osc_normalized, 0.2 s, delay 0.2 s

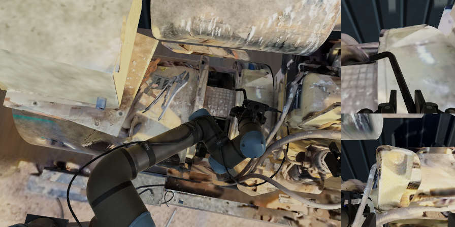R 379 -483 1336, 85 0 -53, 0 -100 1, 88. L 586 -288 1008, 70 -10 -71, -14 -99 0, 27. Camera 146 -41 2064, 34 4 -94, 13 -99 0

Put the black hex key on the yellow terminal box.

[0.000, 0.000, 0.000, 0.000, 0.000, 0.000, -1.00, -0.010, 0.016, -0.001, -0.001, -0.049, 0.000, 0.38]
